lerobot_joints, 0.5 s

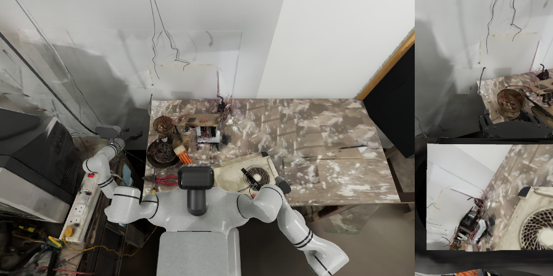R joints -45 76 -125 -113 -2 -19 92, 229 -231 127, 80 39 -46, -22 -53 -82, 66. L joints -10 -114 43 114 129 90 -153, 425 338 222, 79 -19 -58, -23 -97 1, 66. Camera -200 -32 1267, 49 0 -87, 0 -100 0
{"right_j1.pos": -45.4, "right_j2.pos": 76.0, "right_j3.pos": -125.3, "right_j4.pos": -113.3, "right_j5.pos": -2.4, "right_j6.pos": -18.8, "right_j7.pos": 92.0, "right_grip.pos": 100, "left_j1.pos": -10.3, "left_j2.pos": -114.0, "left_j3.pos": 42.5, "left_j4.pos": 113.9, "left_j5.pos": 129.5, "left_j6.pos": 90.0, "left_j7.pos": -153.1, "left_grip.pos": 100}

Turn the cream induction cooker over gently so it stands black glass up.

{"right_j1.pos": -60.1, "right_j2.pos": 78.3, "right_j3.pos": -129.7, "right_j4.pos": -83.4, "right_j5.pos": 1.4, "right_j6.pos": -61.1, "right_j7.pos": 95.2, "right_grip.pos": 100, "left_j1.pos": -10.3, "left_j2.pos": -114.0, "left_j3.pos": 42.5, "left_j4.pos": 113.9, "left_j5.pos": 129.5, "left_j6.pos": 90.0, "left_j7.pos": -153.1, "left_grip.pos": 100}
